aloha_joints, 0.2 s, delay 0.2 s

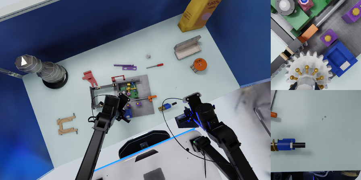R joints 8 55 60 -67 3 8, 222 -282 195, 47 -1 -88, -1 -100 0, 22. L joints -35 111 98 -62 4 20, 343 40 117, 15 -20 -97, -83 -55 -1, 18. Camera 284 -35 968, 14 -6 -99, -37 -93 0
[-0.609, 1.946, 1.710, -1.074, 0.065, 0.341, 0.20, 0.147, 0.956, 1.049, -1.169, 0.060, 0.133, 0.26]

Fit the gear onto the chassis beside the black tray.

[-0.614, 1.953, 1.724, -1.069, 0.074, 0.333, 0.00, 0.147, 0.956, 1.049, -1.169, 0.060, 0.133, 0.26]
